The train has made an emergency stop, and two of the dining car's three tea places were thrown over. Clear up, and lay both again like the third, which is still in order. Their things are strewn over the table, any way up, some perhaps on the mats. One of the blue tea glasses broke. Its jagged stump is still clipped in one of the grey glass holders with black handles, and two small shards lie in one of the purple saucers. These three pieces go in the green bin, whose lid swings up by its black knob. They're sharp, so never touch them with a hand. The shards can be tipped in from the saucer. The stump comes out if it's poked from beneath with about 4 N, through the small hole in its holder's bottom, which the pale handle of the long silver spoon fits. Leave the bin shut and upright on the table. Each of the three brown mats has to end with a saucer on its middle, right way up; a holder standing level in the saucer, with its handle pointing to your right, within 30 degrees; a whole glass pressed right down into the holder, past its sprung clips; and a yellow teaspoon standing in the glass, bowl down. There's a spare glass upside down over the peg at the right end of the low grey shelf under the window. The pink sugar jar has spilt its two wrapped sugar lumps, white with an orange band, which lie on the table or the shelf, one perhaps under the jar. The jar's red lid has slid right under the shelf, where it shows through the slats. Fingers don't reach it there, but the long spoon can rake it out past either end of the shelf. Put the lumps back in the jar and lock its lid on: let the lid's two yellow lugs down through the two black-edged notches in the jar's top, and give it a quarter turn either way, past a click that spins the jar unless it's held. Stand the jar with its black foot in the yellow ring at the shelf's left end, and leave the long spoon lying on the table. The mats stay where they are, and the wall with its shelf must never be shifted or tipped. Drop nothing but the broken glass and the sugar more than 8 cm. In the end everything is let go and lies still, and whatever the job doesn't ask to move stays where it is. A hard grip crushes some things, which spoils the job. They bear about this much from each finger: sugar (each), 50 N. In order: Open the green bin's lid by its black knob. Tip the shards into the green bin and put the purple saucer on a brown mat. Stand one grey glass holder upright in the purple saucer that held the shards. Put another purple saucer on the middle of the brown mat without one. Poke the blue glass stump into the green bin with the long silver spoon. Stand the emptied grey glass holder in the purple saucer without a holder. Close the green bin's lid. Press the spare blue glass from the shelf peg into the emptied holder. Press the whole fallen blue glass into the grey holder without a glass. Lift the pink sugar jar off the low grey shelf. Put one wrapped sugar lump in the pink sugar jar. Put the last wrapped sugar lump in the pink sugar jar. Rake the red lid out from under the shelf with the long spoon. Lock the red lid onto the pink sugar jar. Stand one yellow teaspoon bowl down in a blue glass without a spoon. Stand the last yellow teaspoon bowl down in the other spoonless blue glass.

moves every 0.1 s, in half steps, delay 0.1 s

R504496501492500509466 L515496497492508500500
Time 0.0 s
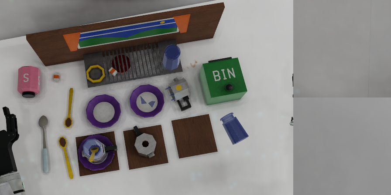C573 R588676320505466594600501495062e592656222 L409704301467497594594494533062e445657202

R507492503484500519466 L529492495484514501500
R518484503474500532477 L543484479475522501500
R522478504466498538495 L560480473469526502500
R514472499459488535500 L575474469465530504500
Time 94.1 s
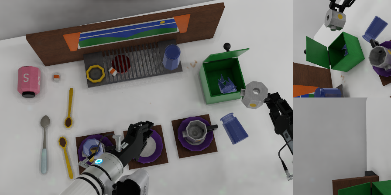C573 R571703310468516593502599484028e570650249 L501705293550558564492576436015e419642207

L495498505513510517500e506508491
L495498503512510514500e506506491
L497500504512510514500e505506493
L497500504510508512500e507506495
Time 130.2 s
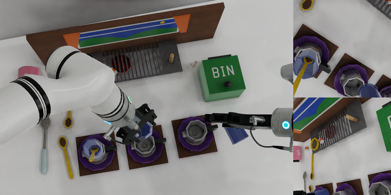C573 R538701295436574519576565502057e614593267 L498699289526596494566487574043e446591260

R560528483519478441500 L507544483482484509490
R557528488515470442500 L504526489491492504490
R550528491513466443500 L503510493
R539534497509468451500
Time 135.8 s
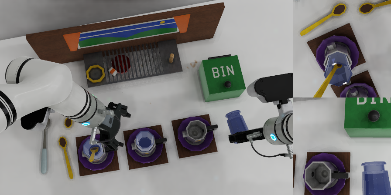C573 R555717290474596510596524517041e596588277 L484704293534594501517493598061e434596255

R457462514475548544490 L406494535507432485500
R458470504473546544490 L408494534507432485500
R469474502474548542490 L408496534507432487500
R472478499474550542490 L410498534508434487500
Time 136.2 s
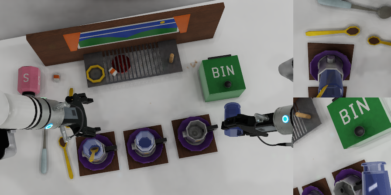C573 R547709293448585507582552474041e591586278 L467702301539589524467490594061e418594244

R475478503472552542490 L408502534510434488500
R473478505472550542490 L409506532510434488500
R471478505473550544490 L411508532510434488500
R469478500472552544490e554556471 L414512535512436488500
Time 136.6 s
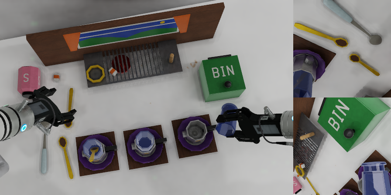C573 R542705293429568515547563438041e600595276 L449703308530583547426489566061e411594236

R473480501472552544490 L416514535512438488500
R475480503472552544490 L422522536513438486500
R473484501472552542490 L426530537513440486500
R471482503472552544490 L441540534512448488500
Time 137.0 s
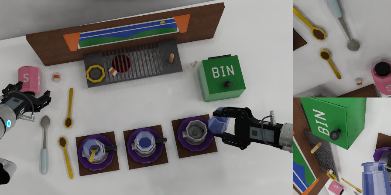C573 R536700294419549532500555417041e609607269 L431705317511576564403493525061e411598235

R471484501470552543490 L456546530510456490500
R473488501470554543490 L478546518506470491500
R471490501469554545490 L492542511503482494500
R476504500472550542490 L502526502501492496500
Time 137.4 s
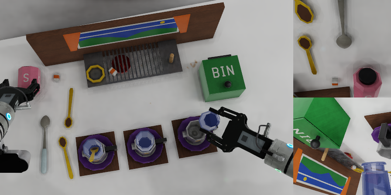C573 R531697296423534555454530417041e613621261 L422712323497571570400499497061e413607237

R478512500474546540490 L504512499
R484522499480534529490 L500504498
R490526500486524520490 L501504496
R496516501494512509490 L503504496
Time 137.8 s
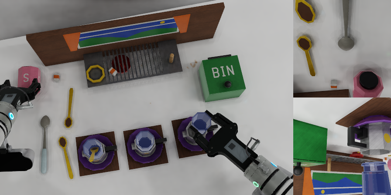C573 R528701296434527570428503431041e610635252 L422714324496571571400500495061e414610237

R496504499 L503504496
R499498504 L503504496
R500498502 L502502498
R498496502
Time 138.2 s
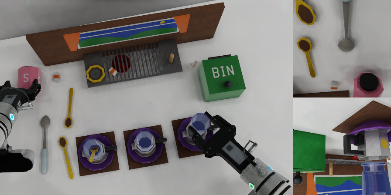C573 R528702296436527572425501433041e609638250 L422715323496571570400500495061e414610237

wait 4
R500514498500500502507
R503528494
R503540494
R499540496
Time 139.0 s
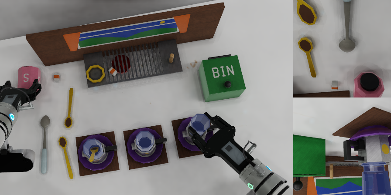C573 R528705296436526572425499434041e607640249 L422715323497571570400500495061e414610237

R499538496
R499536496
R499528496
R501522496
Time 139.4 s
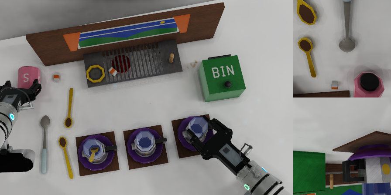C573 R528712296436525572425499434042e603644246 L422715323496571570400500495061e414610237

R499512496498500502514
R501512496496500499510
R501508496498498500506
R502504498
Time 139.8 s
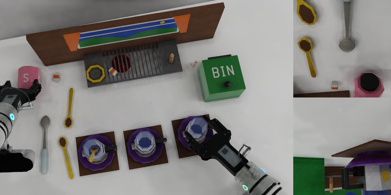C573 R528714296436525572425498434051e602645245 L422715323496571570400500495061e414610237

hold
hold
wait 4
R508498491 L500514502
R515494483 L499528506
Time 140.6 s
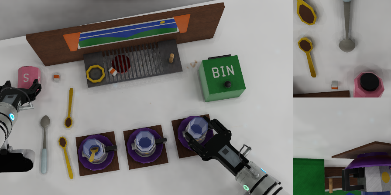C573 R528714295435525572426498433051e602645245 L422715324496571571400500495061e414611237

R524492472 L501542504
R528490469 L502548502
R525492474 L502544500
R520492481 L502542500
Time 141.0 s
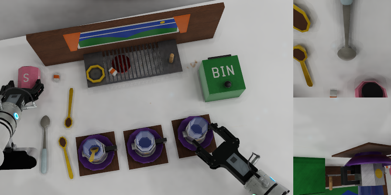C573 R532712290435526572426498433051e606644243 L422722326496570571400500495061e417619236

R510494490 L502532500
R505498495 L502526498
L500514498500500500460
L499506496500500500460
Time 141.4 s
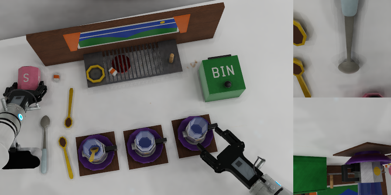C573 R534712288435526572426498433051e608643242 L422727326496571571400500495056e419626235

L499504496498500500460
L499504496498500500460
L499502496498500500460
L499502496
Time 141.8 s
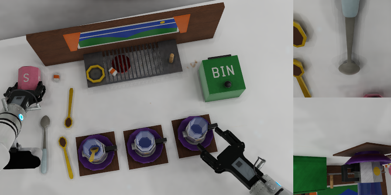C573 R534712288435525572426498433051e608643242 L422727326496570571400500495052e419626235

L498502498
L498502498
hold
hold
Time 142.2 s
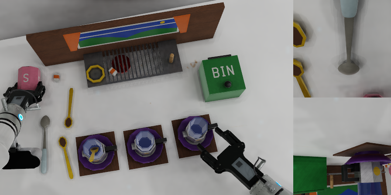C573 R534712288435525572426498433051e608643242 L422727326497571571400500495052e419626235

hold
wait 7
R496486497491504492511 L500482498
R495472495485506485511 L500462498
R483444505472510489507 L511430504509504498490
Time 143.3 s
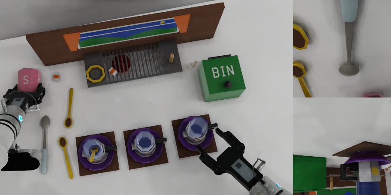C573 R534710287437531572425500434057e610640244 L423726324497572569400501495052e418623234

R474428509463512489500 L517406509519508497490
R452418517455504502500 L533412496521512494490
R440422525451498511500 L545422486522514492490
R432426538454490518500 L557436478524516490490
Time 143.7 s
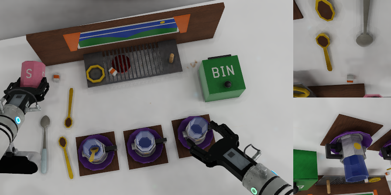C573 R527697289442553562421485440061e615624256 L431711324507564576400506504052e411617228

R426434539454486526500 L562442475524516490490
R426444547461482525500 L571456470523516488490
R425454551460480527500 L581460470525518486490
R421464550462478528500 L583466469522516490490
